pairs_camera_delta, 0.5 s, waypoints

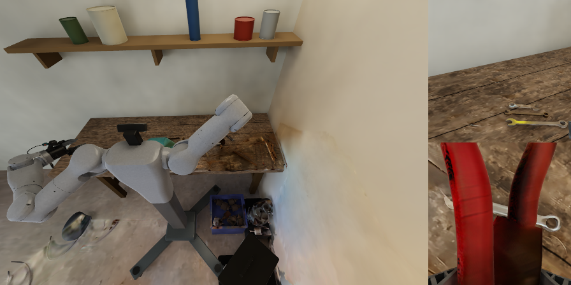R 42 -31 1108, -16 45 88, 81 -45 38, 41. L -833 2 976, 47 -48 74, 88 33 -34, 83. Camera 942, -2 -65 -76

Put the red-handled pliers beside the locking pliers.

R: position x=+190 y=+27 z=-11 rotation rx=-2.2 ry=+13.0 rz=+12.6 grip=-41
